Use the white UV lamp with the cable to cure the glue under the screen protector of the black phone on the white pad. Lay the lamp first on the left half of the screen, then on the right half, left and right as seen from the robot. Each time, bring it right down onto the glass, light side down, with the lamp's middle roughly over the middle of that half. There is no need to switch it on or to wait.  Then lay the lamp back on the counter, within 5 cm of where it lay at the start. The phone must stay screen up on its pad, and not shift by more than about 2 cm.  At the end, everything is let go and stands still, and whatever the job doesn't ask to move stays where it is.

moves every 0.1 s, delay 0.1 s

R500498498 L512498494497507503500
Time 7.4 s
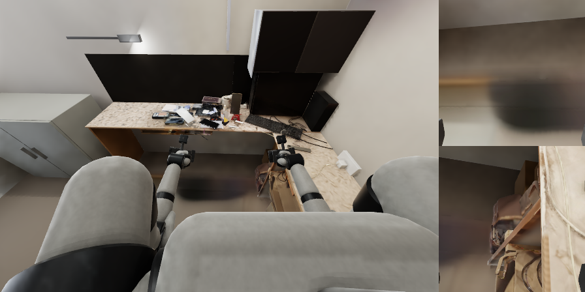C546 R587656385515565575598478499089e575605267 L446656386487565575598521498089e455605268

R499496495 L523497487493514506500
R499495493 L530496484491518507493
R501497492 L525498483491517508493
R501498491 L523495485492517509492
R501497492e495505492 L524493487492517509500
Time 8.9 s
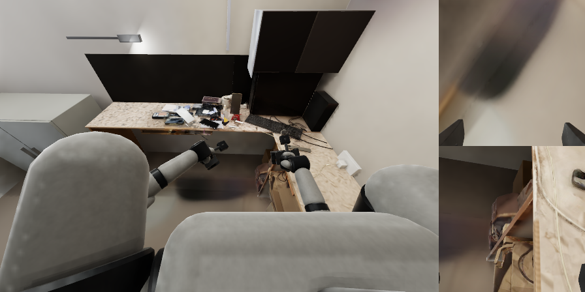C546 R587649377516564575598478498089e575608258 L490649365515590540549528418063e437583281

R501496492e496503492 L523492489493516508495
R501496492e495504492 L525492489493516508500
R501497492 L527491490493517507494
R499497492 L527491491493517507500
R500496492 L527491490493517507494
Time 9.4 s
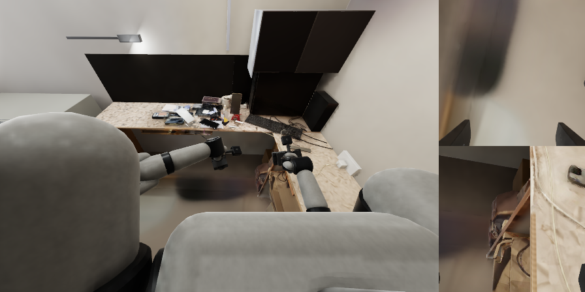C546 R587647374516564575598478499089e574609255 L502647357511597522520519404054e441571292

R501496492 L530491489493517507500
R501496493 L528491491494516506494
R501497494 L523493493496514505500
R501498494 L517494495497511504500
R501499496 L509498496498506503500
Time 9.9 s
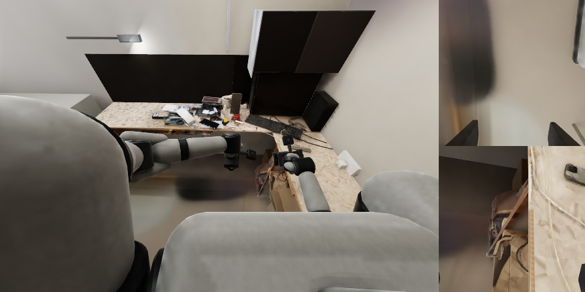C546 R587644371516564575598478498089e574610253 L516644351505600507491507401045e451562301

R501500496 L507498497498505502500
R501500496 L507500496497505503500
R500499496 L508499496498506503500
R500499497 L508498497499506502500
R501500497 L506499497499505502500
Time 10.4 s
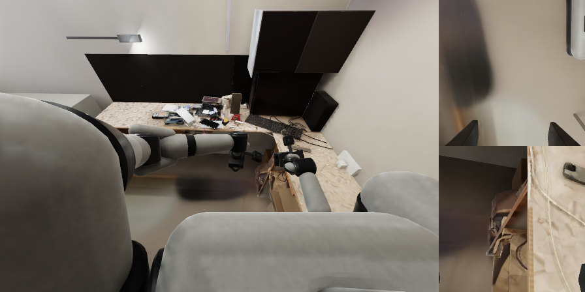C546 R587644370516564575597478498089e574610252 L521642350503600502482503402045e455559303

R501500497 L504500497498504502500
R501500497 L505500496498504502500
R500499497 L504499497499504502500
R500500498 L502500498
R500501498
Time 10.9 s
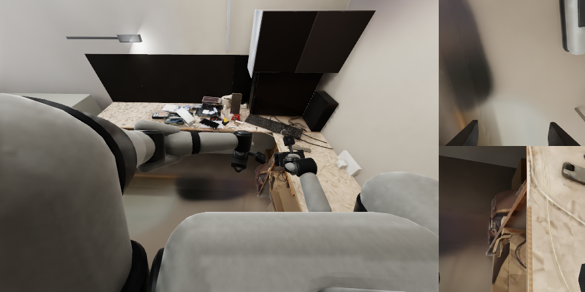C546 R587643370516564575597478498089e574610251 L523642348501600500477500403045e458558304

R500501498 L497502500
L498502500
L498502500
L498501500
hold
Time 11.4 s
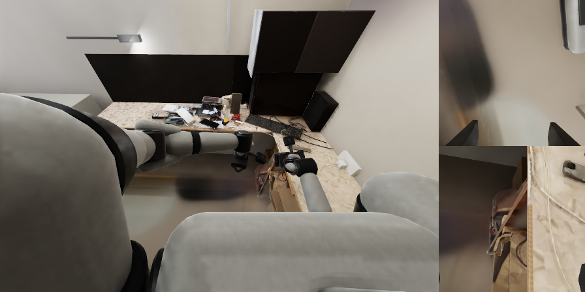C546 R587643369516565575598478498089e574610251 L523642348500600500477500403045e458558305

hold
B505500499
B510500499
B515500500
B518500500
B519500500
B519500500
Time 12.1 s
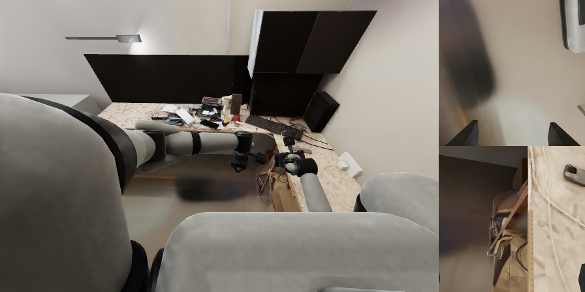C546 R587644369516565574598478498089e574610251 L523642348500600500476500403045e458558304

B519499500
B519499500
B519499500
B519499500
B519499500
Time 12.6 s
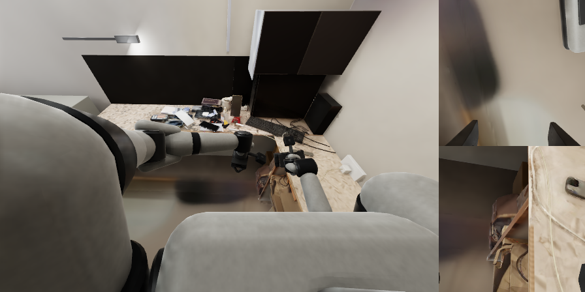C546 R587644369516565574598478498089e574610251 L523642348500600500476500403045e458558304

B519499500
B519499500
B519499500
B519499500
B519499500
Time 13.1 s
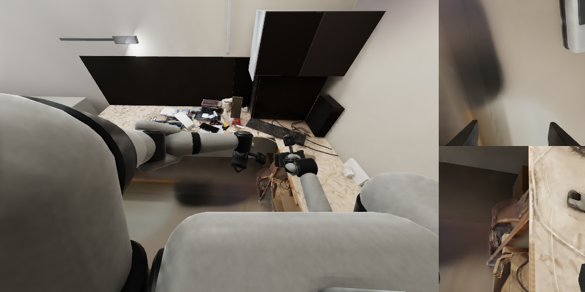C546 R587644369516565574598478498089e574610251 L523642348500600500476500403045e458558304

B519499500
B519499500
B519499500
B519498500
B519498500
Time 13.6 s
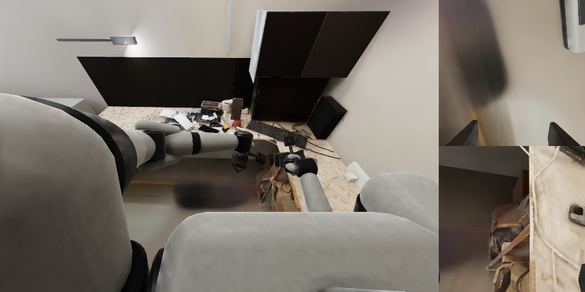C546 R587644369516565575598478498089e574610251 L523642348500600500476500403045e458557304

B519498500
B519499500
B519499500
B519499500
B519499500
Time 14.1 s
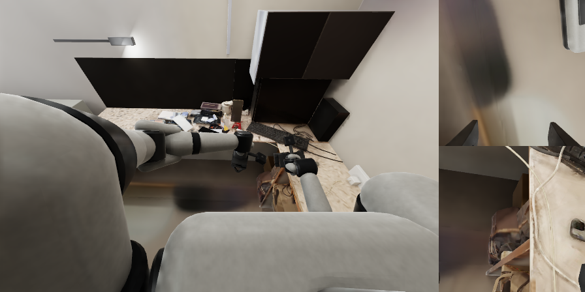C546 R587644369516565575598478498089e574610251 L523642348500600500476500403045e458557304

B519499500
B519499500
B519499500
B519499500
B519498500
